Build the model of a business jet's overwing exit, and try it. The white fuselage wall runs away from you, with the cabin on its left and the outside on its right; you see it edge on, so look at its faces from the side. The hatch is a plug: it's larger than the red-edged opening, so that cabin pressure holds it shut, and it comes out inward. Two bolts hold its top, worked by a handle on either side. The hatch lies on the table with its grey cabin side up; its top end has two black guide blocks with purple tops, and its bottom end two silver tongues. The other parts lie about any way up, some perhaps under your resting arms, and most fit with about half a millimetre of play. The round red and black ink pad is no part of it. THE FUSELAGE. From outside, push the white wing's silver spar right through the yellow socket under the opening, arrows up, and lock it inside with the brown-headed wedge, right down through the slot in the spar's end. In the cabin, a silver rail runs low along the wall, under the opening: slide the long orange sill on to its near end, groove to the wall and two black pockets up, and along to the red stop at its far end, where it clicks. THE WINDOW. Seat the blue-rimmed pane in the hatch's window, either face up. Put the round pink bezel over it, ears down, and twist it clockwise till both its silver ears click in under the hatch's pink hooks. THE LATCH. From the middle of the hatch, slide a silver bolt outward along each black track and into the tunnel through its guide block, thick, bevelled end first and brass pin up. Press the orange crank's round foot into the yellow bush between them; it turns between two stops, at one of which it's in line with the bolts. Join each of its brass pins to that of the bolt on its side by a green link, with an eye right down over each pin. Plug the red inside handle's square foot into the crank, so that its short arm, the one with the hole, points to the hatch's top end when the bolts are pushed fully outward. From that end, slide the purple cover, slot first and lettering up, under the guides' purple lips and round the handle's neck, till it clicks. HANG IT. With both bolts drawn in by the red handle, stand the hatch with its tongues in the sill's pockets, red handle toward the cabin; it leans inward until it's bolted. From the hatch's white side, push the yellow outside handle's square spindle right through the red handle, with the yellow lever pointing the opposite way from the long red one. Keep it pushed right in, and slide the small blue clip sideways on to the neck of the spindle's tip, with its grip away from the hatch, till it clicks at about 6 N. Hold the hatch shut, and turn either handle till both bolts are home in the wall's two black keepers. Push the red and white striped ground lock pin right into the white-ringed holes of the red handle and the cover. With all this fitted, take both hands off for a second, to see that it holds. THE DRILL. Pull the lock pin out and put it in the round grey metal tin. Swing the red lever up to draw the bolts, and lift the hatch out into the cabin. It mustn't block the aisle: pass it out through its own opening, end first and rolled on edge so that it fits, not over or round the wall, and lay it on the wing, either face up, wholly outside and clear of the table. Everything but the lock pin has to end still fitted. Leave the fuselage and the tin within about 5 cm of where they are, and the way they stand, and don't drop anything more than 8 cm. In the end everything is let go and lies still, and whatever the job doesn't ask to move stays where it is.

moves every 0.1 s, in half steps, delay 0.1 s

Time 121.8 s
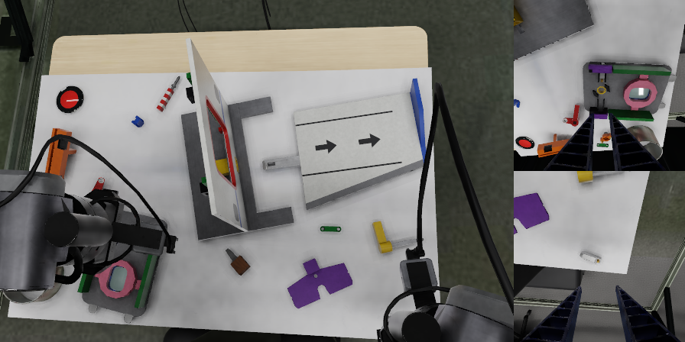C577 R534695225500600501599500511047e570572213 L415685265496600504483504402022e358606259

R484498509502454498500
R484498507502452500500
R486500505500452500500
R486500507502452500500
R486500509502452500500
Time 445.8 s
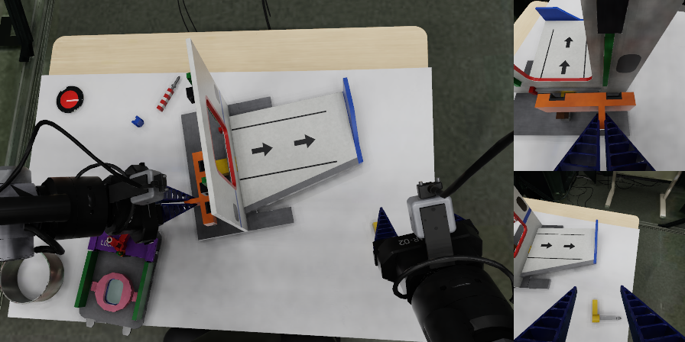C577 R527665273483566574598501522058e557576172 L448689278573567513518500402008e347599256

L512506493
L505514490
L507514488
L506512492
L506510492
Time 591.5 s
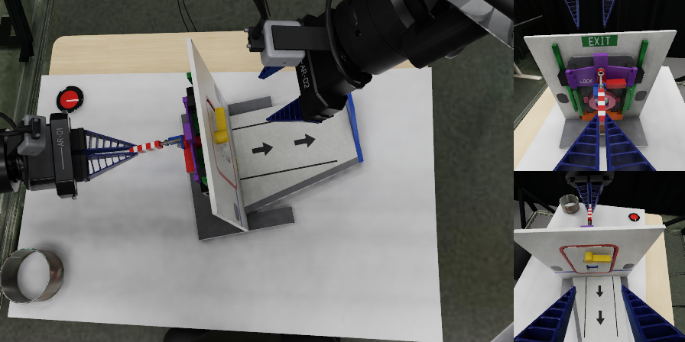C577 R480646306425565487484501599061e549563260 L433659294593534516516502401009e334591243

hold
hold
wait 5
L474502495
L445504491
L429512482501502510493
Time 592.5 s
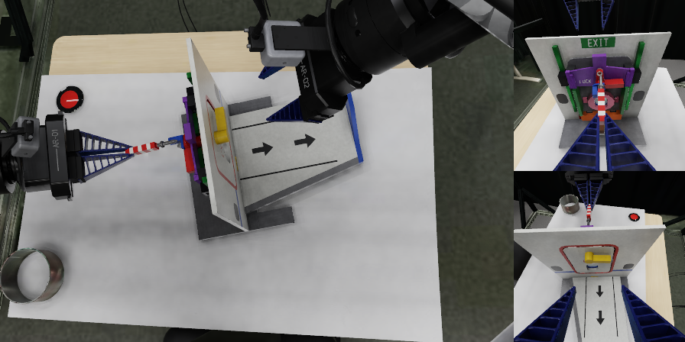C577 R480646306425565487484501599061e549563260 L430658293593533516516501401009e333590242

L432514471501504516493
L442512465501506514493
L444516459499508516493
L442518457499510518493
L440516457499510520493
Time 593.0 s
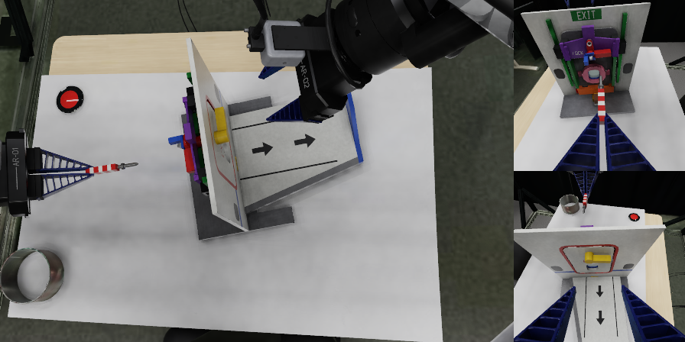C577 R480646306425565487484501599061e549563260 L414662286589544512511504401009e328581237

L461510472499506512493
L461510472499506512493
L450514462501510518493
L438516457499510520493
L463510472499506512493
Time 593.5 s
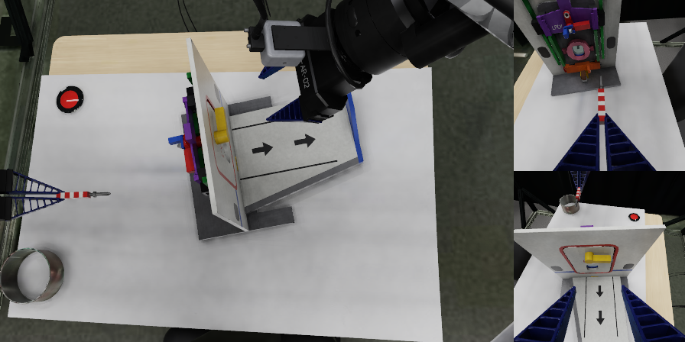C577 R480646306425565487484501599061e549563260 L401665277582556505503505400009e325572234

L461510472501506512493
L448514463501508516493
L436518457499510520493
L461510472499506514493
L461508472499506514493
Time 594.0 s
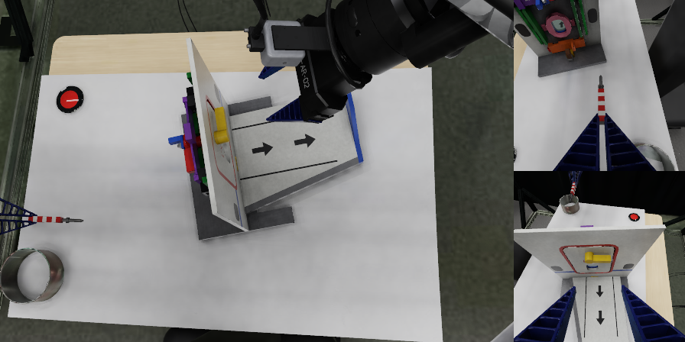C577 R480646306425565487484501599061e549563260 L389668269574567500496505400009e324565232

L448512465501508516493
L438516459501510520493
L460512470499506514493e502476500
L461510472499506512493
L448512469501508516493
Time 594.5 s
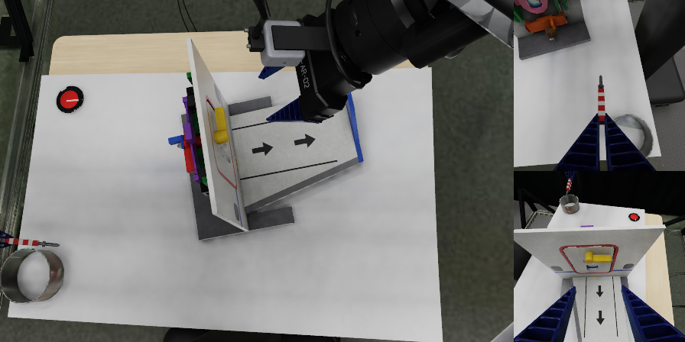C577 R480646306425565487484501599061e549563260 L377671261565576495489503401009e323559230

L436514459499508520493
L461508472499506512493
L461512472501506514493
L452518468501508516493
L452518464499506516493
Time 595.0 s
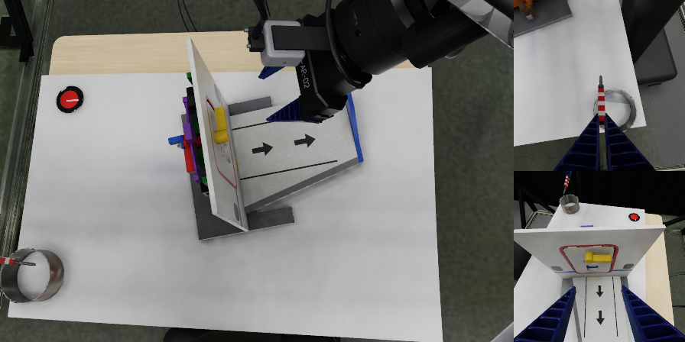C577 R480646306425565487484501599061e549563260 L366674255555583492482503402009e324555228

L461516474499506514493
L479508483498502508493
L492514492
L496522496
L496524496
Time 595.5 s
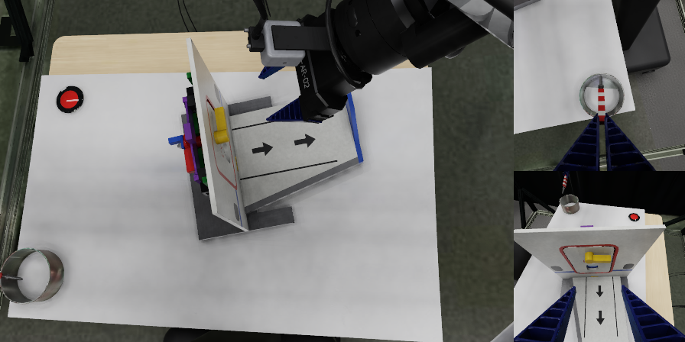C577 R480646306425565487484501599061e549563260 L359678250547588490479500402009e323554227

L496518496
L496516496
L496516498
L496516498
L496516498
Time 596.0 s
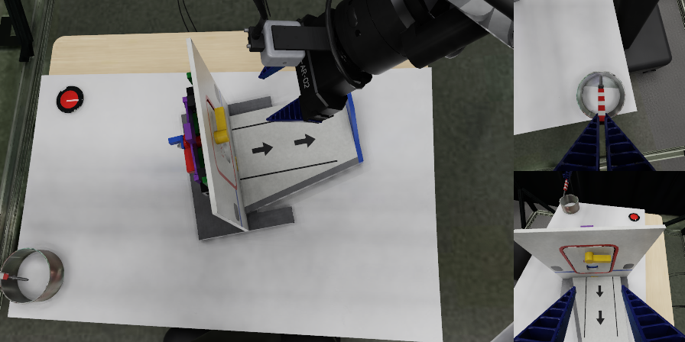C577 R480646306425565487484501599061e549563260 L358683249547588490479500402009e323558229

L498512496
L498506498
hold
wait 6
L500522500
L500542500
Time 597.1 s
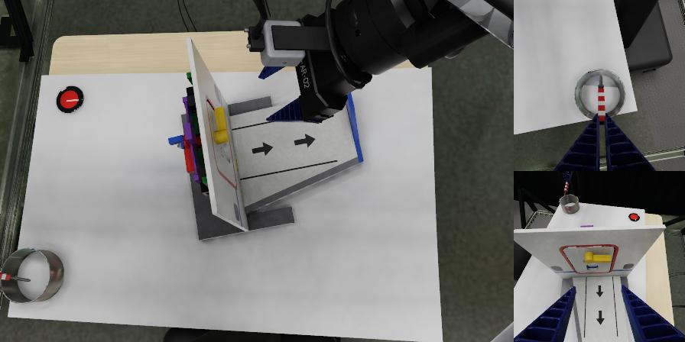C577 R480646306425565487484501599061e549563260 L358685249547588490479500402009e323561229

L500550498
L498544498
L498532498
L498526498
L498524500
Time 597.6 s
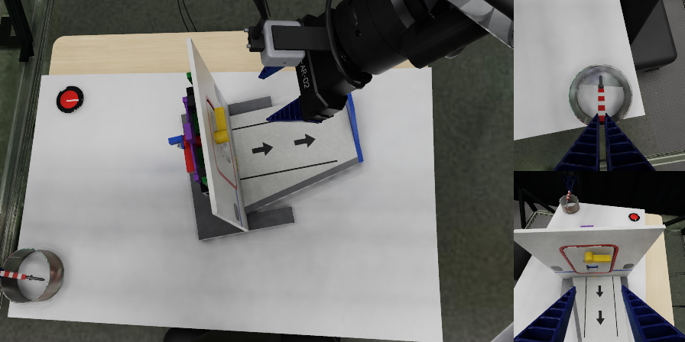C577 R480646306425565487484501599061e549563260 L358695249547588490479500402009e324570231

L500520500
L498516500
L500512500
L500512500
L500514502
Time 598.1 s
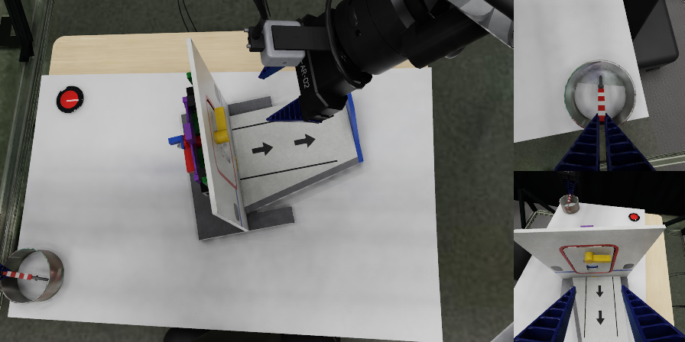C577 R480646306425565487484501599061e549563260 L358700249547588490479500402009e324574232

L498514500
L500508502
hold
hold
hold
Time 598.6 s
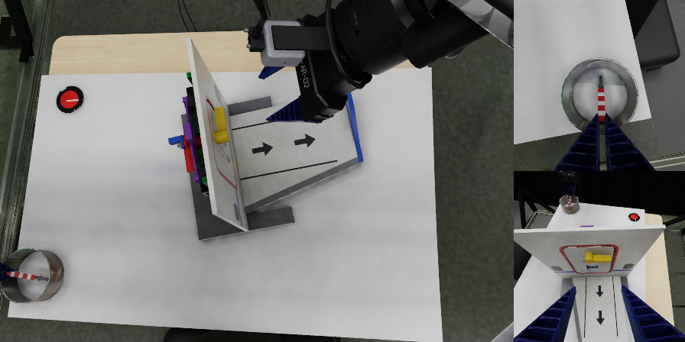C577 R480646306425565487484501599061e549563260 L358702249547588490479500402009e325576232

hold
L500500502502502500514
L500500500502502500510
L500500498500500500507
hold
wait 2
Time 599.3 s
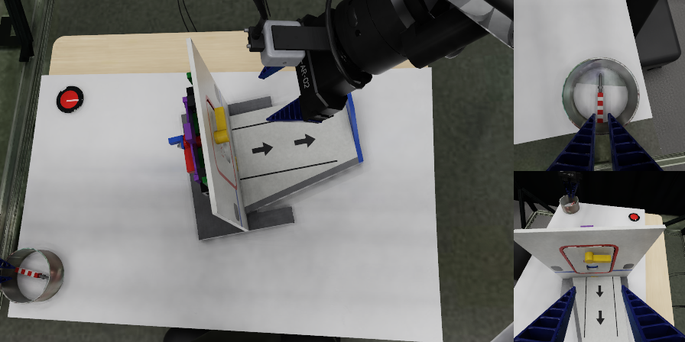C577 R480646306425565487484501599061e549563260 L358702249547588490479500402018e325575232

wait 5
L498476500
L498454500
L500442502
L504442502
L514450505508504496500
L525456511514504493500
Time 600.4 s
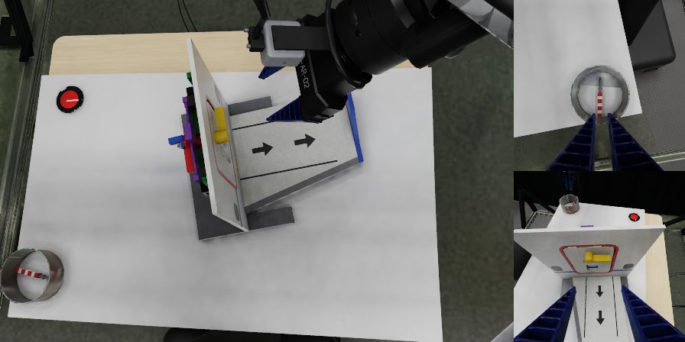C577 R480646306425565487484501599061e549563260 L358690249547588490478501402018e323566230

L541466518523506487500
L551476523529508484500
L555482519531508484500
L555480521531508484500
L553480519531506484500
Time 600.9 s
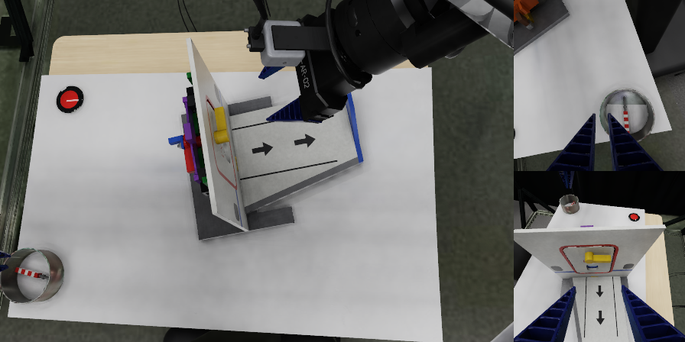C577 R480646306425565487484501599061e549563260 L370683255557582507473527408018e322562225

L557482523531508482500
L557482519531508482500
L555480523531508482500
L555480521531506482500
L553480525533506482500
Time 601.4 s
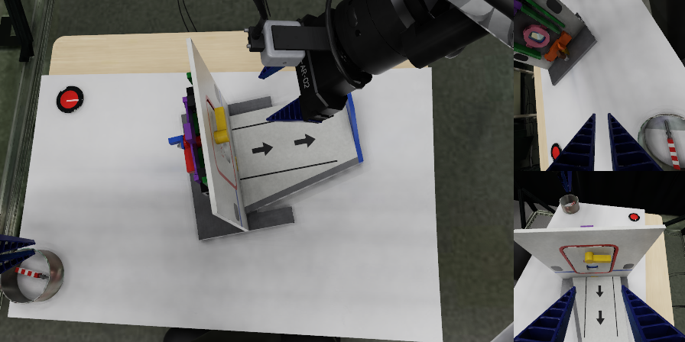C577 R480646306425565487484501599061e549563260 L385677261570567524472557423018e322569217

L551482525531506484500
L551482527531508484500
L553480525533508482500e521572445
L551482523533508484500e529578442
L547482528533506484500
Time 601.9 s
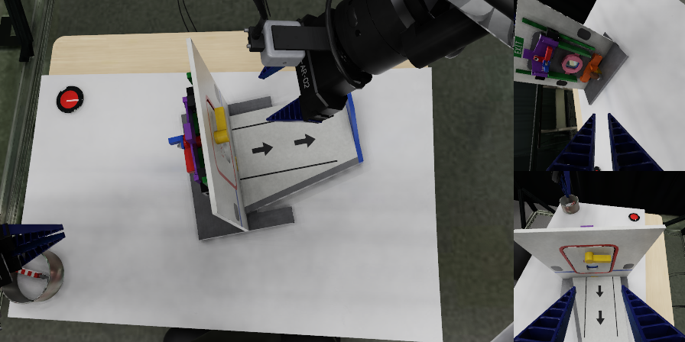C577 R480646306425565487484501599061e549563260 L399672266581548533476579443018e324583207

L550480530533506484500
L551480527533506484500
L553480527533508484500
L553480527533508484500e550574495
L553482527533508482500e554574501
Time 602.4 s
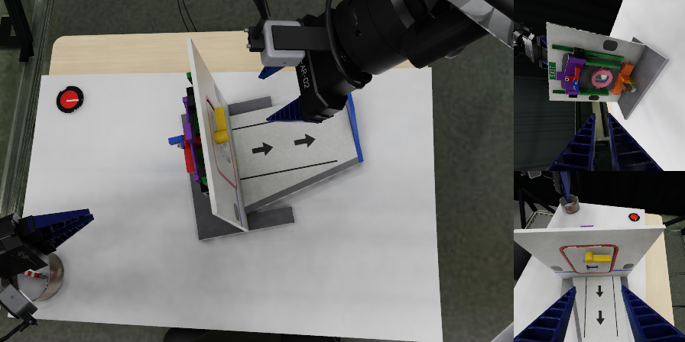C577 R480646306425565487484501599061e549563260 L414666272590522538487596473018e334602201

L552482529531508482500
L552486531531508484500
L558490531523506489500
L562494533514502493500
L560494533506502498500
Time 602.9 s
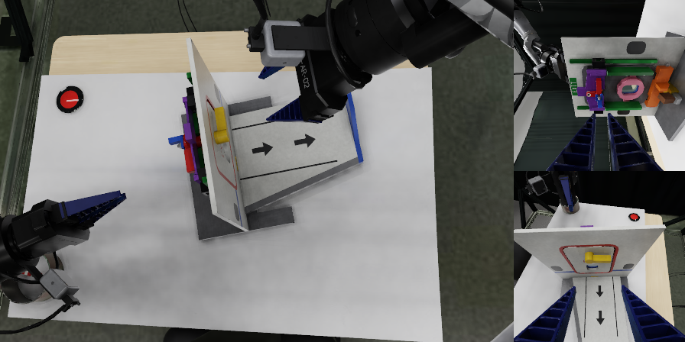C577 R480646306425565487484501599061e549563260 L427662278594502535499600497018e345616205

L551498527
L541498522
L525498513
L521498511
L523500513
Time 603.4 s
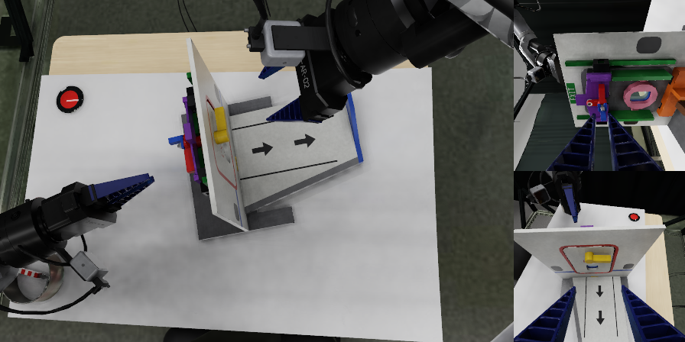C577 R480646306425565487484501599061e549563260 L438661284594500534500600500018e351621210

L525500511
L518500509
L514502509
L514502509
L514502507
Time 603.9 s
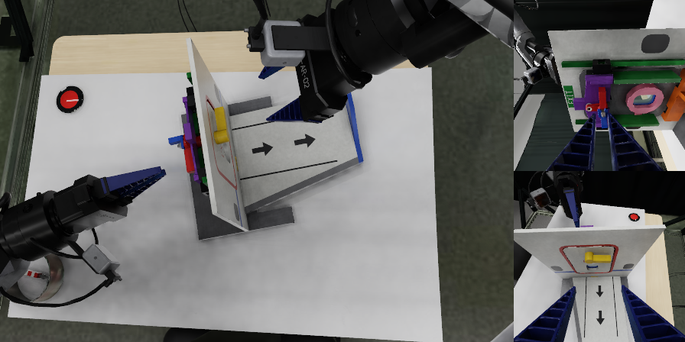C577 R480646306425565487484501599061e549563260 L443661287594500534500600500018e352622212

L514502507
L510502505
L506502504
hold
hold
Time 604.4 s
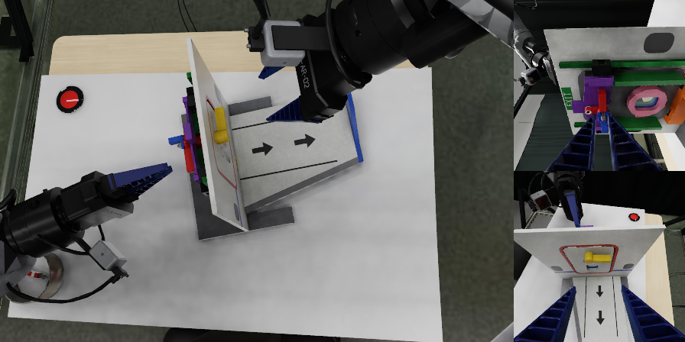C577 R480646306425565487484501599061e549563260 L445661288594500534500600500018e354623214

hold
L514502505500498498500
L524502509500498494500
L520500507
L514500507
L514500507
L516500505
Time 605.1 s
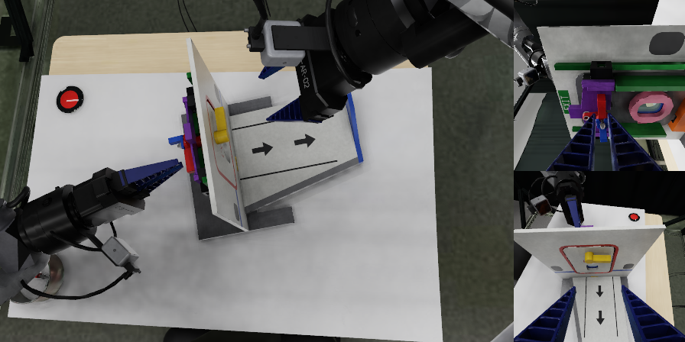C577 R480646306425565487484501599061e549563260 L449661290594497535503600500018e357625215

L508500504
L508500504
L510500505
L514500505
L512500503
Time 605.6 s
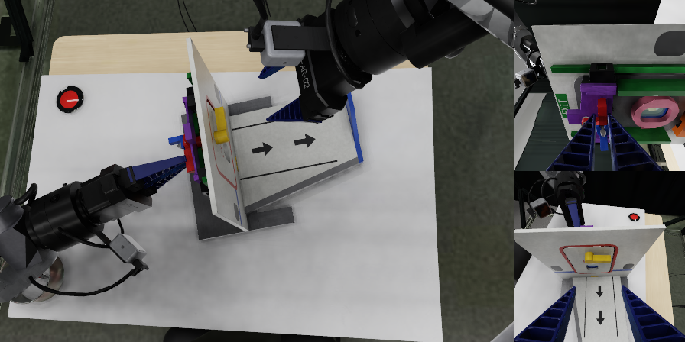C577 R480646306425565487484501599061e549563260 L452661291594497535503600500018e359626216

L506500502
hold
hold
hold
L500500500500498500483
L500500500500498500483
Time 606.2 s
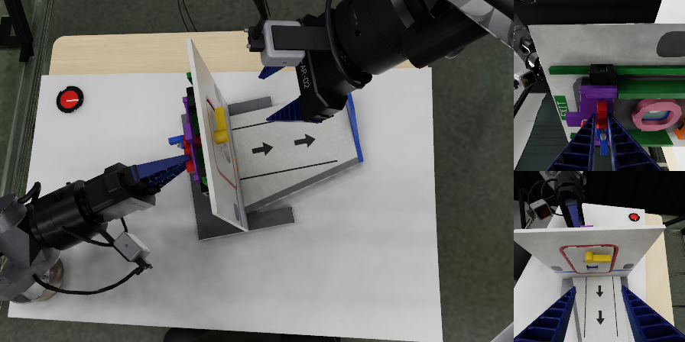C577 R480646306425565487484501599061e549563260 L453661291594497535503600500014e359626216

L500500500500500498491
L500500500500500500491
L500500500500500500491
hold
hold
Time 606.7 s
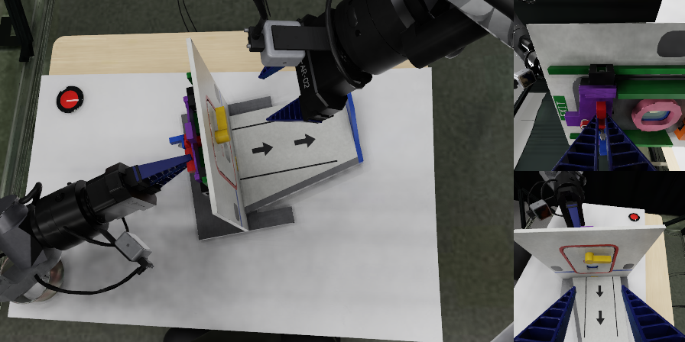C577 R480646306425565487484501599061e549563260 L453661291593497536503600500010e360627216

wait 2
L498496500490500499491
L498494500478500495491
L500492500474500495491
L502492500474500495491
L500492500474502495491
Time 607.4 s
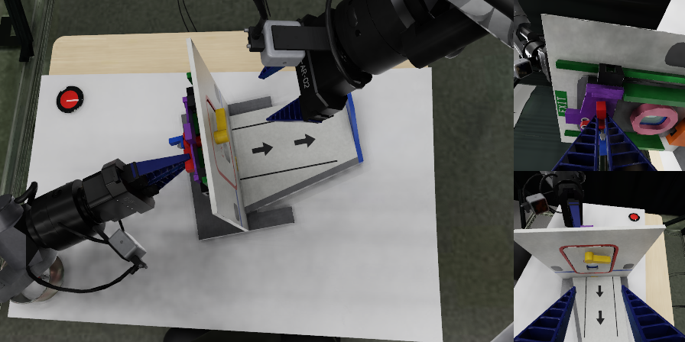C577 R480646306425565487484501599061e549563260 L453660291593500536506599484010e357625217

L500492500474502495491
L500492502474500497491
L502492502474500495491
L502492502476502495491
L500492502476502495491
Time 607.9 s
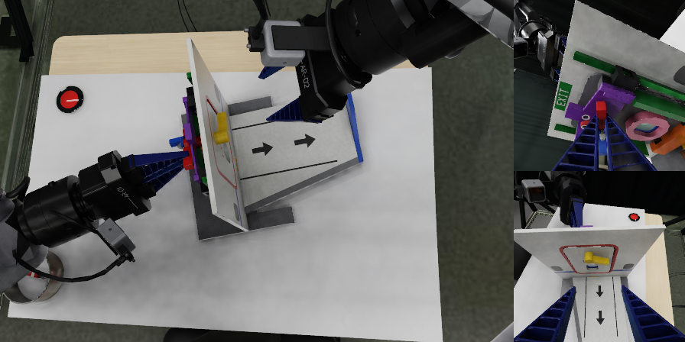C577 R480646306425565487484501599061e549563260 L453659292594505535510591460010e351621220

L500492502474500495491
L500492502474500495491
L500492504474502495491
L500492504474502495491
L502492504476500497491e491490512
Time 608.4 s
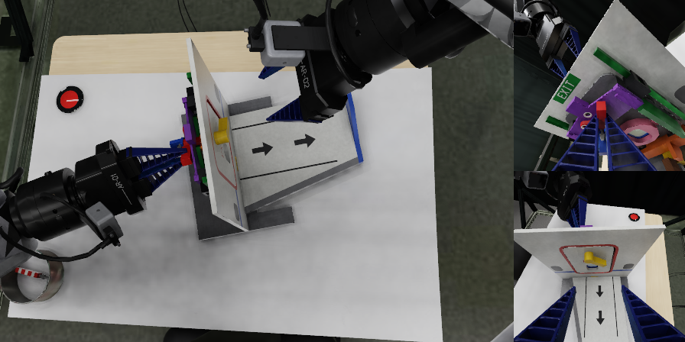C577 R480646306425565487484501599061e549563260 L453658292594509533514578439010e347617225

L502492504476500495491e493492510
L500492506476500495491
L498492506474502495491
L500492506474502495491
L500492506476502495491e495490516
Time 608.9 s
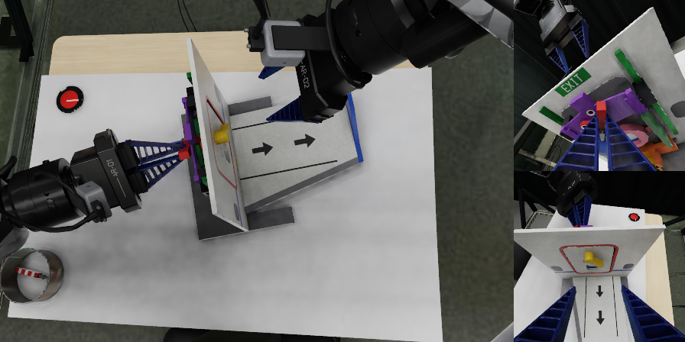C577 R480646306425565487484501599061e549563260 L452657293595512530517560422010e344613230

L502492506476502495491e497492512
L500492508476500495491
L500492508476500495491
L500494508474500495491
L500496504486500497491
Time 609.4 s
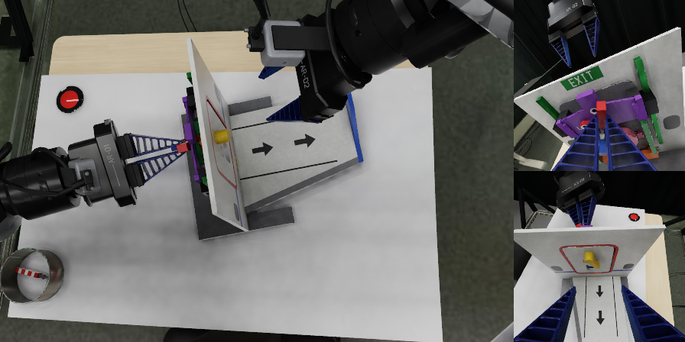C577 R480646306425565487484501599061e549563260 L452656295595515526519538409010e343611234

L500498502
hold
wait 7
L490500499502500494491
L478502495503500486491
L472508495501500482491
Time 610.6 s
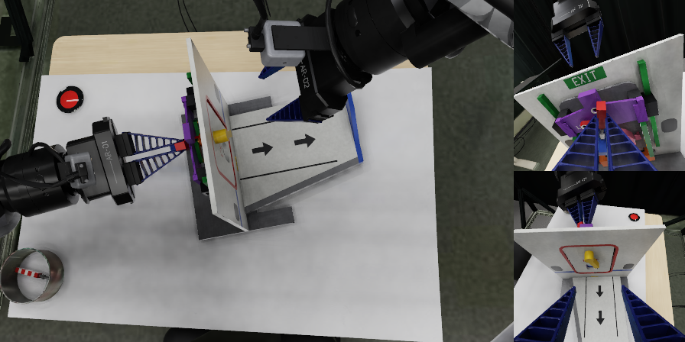C577 R480646306425565487484501599061e549563260 L451656294596512525520535409010e344611235

L472508497501500482491
L472512497503498484491e526536465
L470514498503498484491e530536466
L480510499500498492491
L484510501500498494491
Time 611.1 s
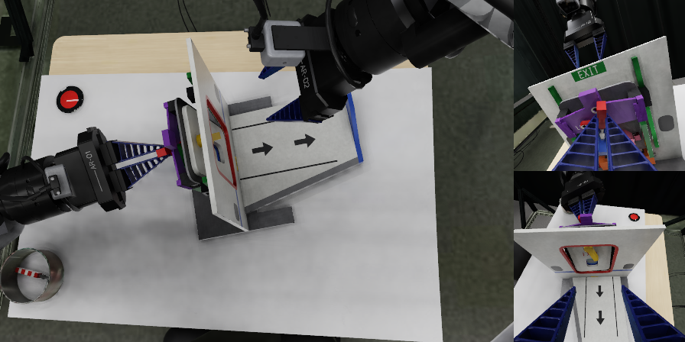C577 R480646306425565487484501599061e549563260 L445657293597496525525534409010e349618228

L484508499501500490491
L482512499501500490491
L488508501e518514491
L490504503500498496491e518514491
L488506501500498492491
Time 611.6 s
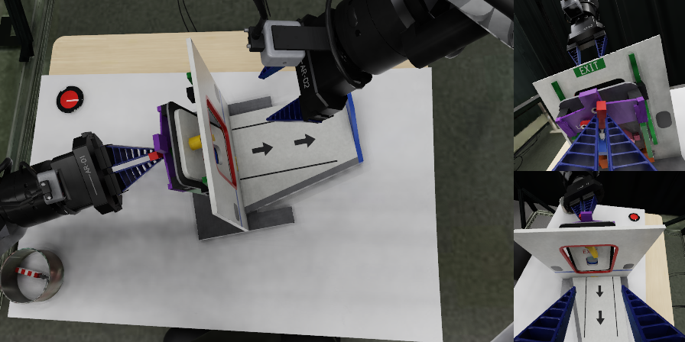C577 R480646306425565487484501599061e549563260 L442659293596489525527533410010e353621227

L486510499502500492491
L486508503502500494491
L490504505
L496502504
Le508506496
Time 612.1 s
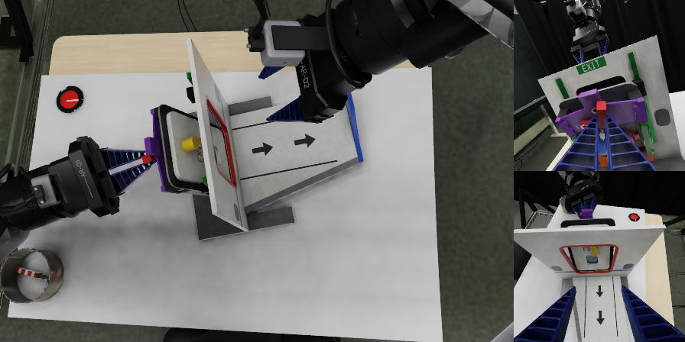C577 R480646306425565487484501599061e549563260 L439660292595484526529532410010e357623227

Le508504496
hold
hold
hold
L500502500500500500514
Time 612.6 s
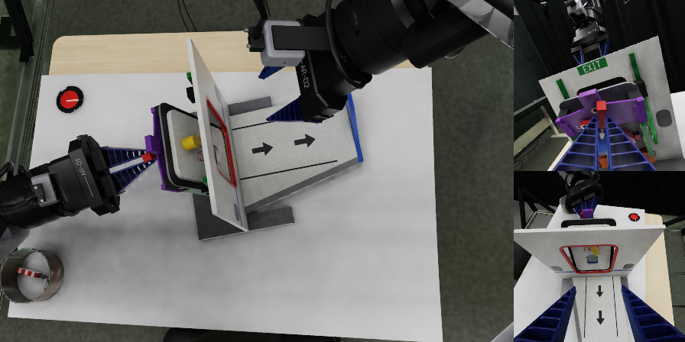C577 R480646306425565487484501599061e549563260 L439660293595484525529532410010e358624227

L500502500500500500507
hold
hold
hold
hold
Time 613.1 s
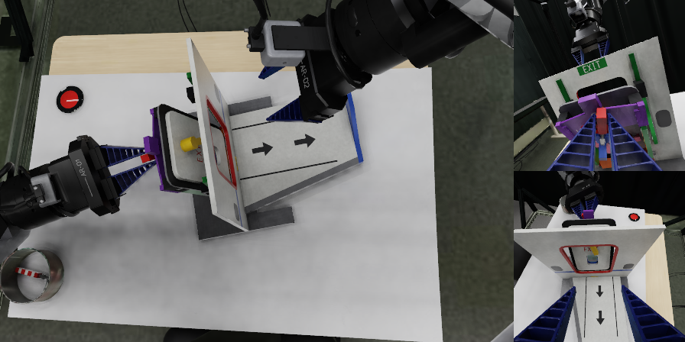C577 R480646306425565487484501599061e549563260 L439660292595484525529532410017e358624226

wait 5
L474504491
L447510485
L447514485508498506500
L467514486516498509500
L485508489527500513500
L492506492531500516500
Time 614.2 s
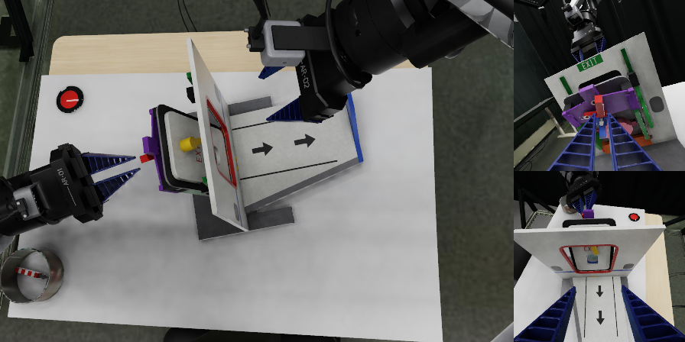C577 R480646306425565487484501599061e549563260 L432662290596485525529539413017e355623225

L496504494533500516500
L498504494533500516500
L498504496533500516500
L498504494535502516500
L500504494535502516500
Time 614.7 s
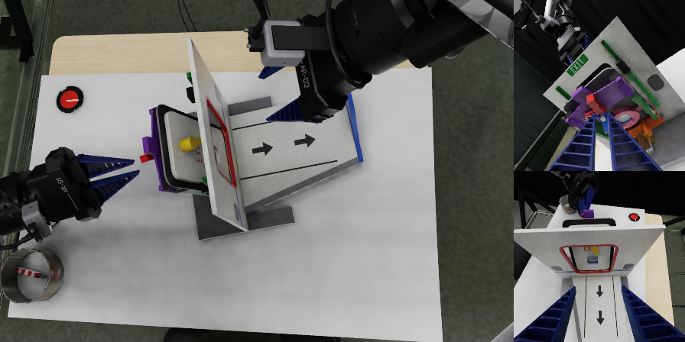C577 R480646306425565487484501599061e549563260 L431663289598493521519570431017e353622223

L500504494533500516500
L500504494533500516500
L500504492533500516500
L500504494533500516500
L500504494533500516500
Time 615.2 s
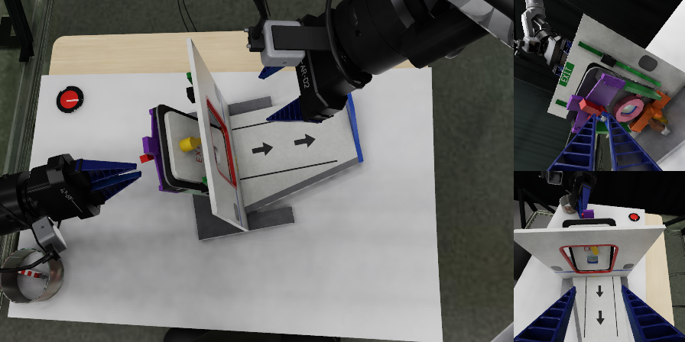C577 R480646306425565487484501599061e549563260 L432664288598501519508588454017e352621221

L500504494535500516500
L502504494535500516500
L502504494533500516500
L502502494533500514500
L500502494533500516500
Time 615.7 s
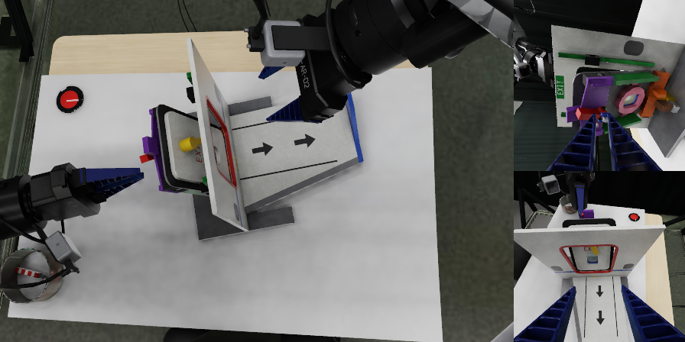C577 R480646306425565487484501599061e549563260 L433665287597509521494599484017e350621216

L502504494533500516500
L504502494535502514500
L504504494533504514500
L506504494533508514500
L506504494533512514500
